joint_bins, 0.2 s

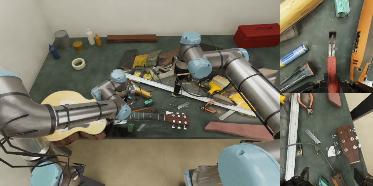R joints 97 -92 102 -96 -88 -65, 430 -201 247, -8 3 -100, -95 30 9, 88. L joints 42 -74 116 -131 -90 -159, 441 110 44, 0 1 -100, -93 -36 0, 17. Camera -81 -16 954, 56 2 -83, 0 -100 -2

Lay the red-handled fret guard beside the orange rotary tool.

128 128 128 128 128 128 255 128 131 129 124 128 128 1
